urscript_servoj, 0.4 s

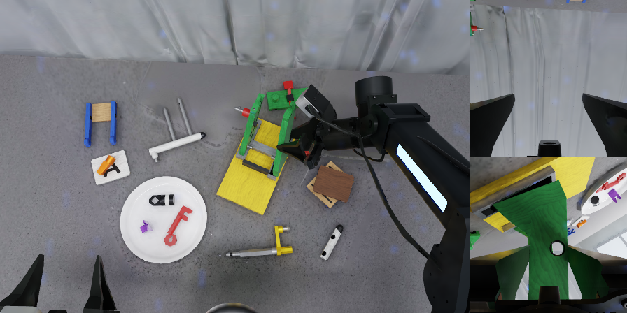R joints 0 134 97 -38 -53 -39, 475 -110 117, 13 80 -59, -75 46 47, 45. L joints -3 1 0 -3 0 -3, 245 241 250, 99 -4 -11, 4 100 -4, 83. Camera 235 0 768, 31 -1 -95, -2 -100 0
servoj([0.0068, 2.3376, 1.6901, -0.6575, -0.9260, -0.6737]) # right
rq_move(116) # right
servoj([-0.0448, 0.0237, 0.0045, -0.0560, 0.0003, -0.0440]) # left
rq_move(0) # left

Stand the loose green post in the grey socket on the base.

servoj([0.0045, 2.3493, 1.6918, -0.6361, -0.9664, -0.6904]) # right
rq_move(255) # right
